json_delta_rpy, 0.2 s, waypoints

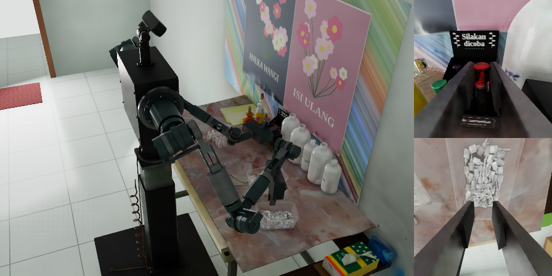R 448 -348 124, -1 -1 -100, -27 -96 1, 22. L 744 178 103, 97 23 -6, 23 -97 -1, 18. Base. Camera -257 -1432 1303, 30 77 -56, 93 -36 0

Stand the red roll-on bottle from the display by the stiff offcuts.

{"right": {"position": {"x": 0.0, "y": 0.1, "z": -0.3}}, "left": {"position": {"x": 0.4, "y": -0.9, "z": 21.9}, "rotation": {"roll": -0.2, "pitch": -0.3, "yaw": -0.1}, "grip": 0.18}}
